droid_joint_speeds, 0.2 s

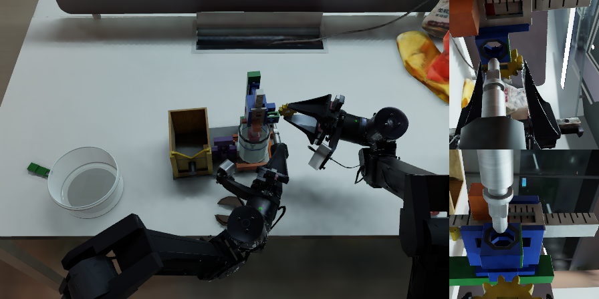R joints 1 129 79 70 -74 -73, 497 -111 178, 21 98 7, -2 -7 100, 39. L joints -56 124 64 70 -39 -78, 396 -84 172, 96 -28 10, -12 -4 99, 33. Camera -4 -5 852, 51 4 -86, 6 -100 0

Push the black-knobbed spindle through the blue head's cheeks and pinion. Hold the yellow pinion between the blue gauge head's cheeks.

[0.00, -0.01, -0.02, 0.00, 0.00, 0.00, 1.00, 0.00, 0.00, 0.00, 0.00, 0.00, 0.00, 1.00]
